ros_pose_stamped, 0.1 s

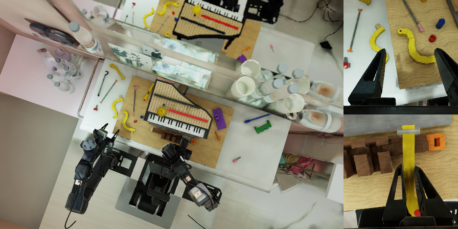R 259 -50 131, 45 -7 -89, -1 -100 7, 13. L 214 327 201, 81 -11 -58, -13 -99 0, 59. Camera 329 46 1296, 6 2 -100, 36 -93 0
right_pose: {position: {x: 0.2589, y: -0.0498, z: 0.1307}, orientation: {x: 0.972, y: 0.002, z: 0.233, w: 0.036}}
right_gripper: {position: 0.0126}
left_pose: {position: {x: 0.2137, y: 0.3274, z: 0.2009}, orientation: {x: 0.886, y: -0.060, z: 0.459, w: 0.030}}
left_gripper: {position: 0.0590}

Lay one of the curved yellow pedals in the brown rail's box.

right_pose: {position: {x: 0.2522, y: -0.0287, z: 0.1255}, orientation: {x: 0.974, y: 0.013, z: 0.224, w: 0.020}}
right_gripper: {position: 0.0000}
